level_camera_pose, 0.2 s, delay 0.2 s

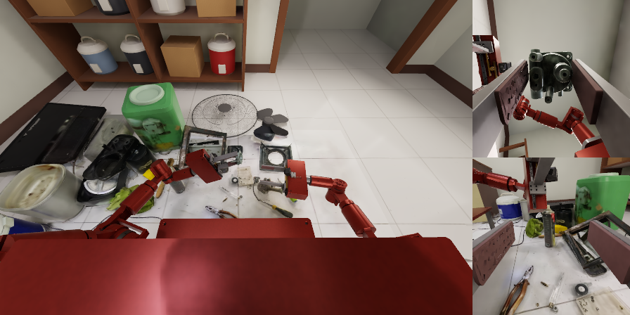R 117 597 341, -98 4 18, 18 5 98, 70. L 0 502 358, 94 -32 12, -33 -94 3, 39. Base. Camera 884, 0 81 58, 100 0 0
R529649335402504518518505598070 L500625340594468512467406503039 B500500500

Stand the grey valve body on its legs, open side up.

R523639337406469513513501599071 L500626340594468512467406503034
